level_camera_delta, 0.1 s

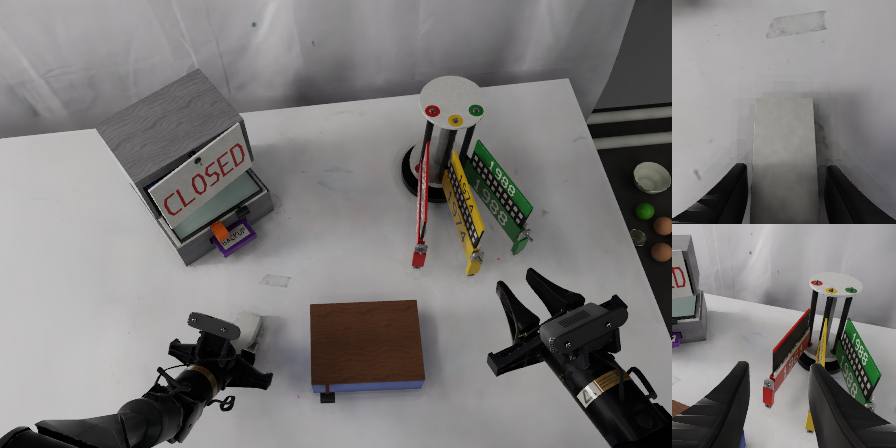R 200 635 255, -40 25 89, 91 0 41, 33. L -180 923 275, 23 75 62, 94 0 -34, 43. Camera 944, -2 88 47, 100 2 0

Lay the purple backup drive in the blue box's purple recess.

R491505506495498498540 L499490496500500500501
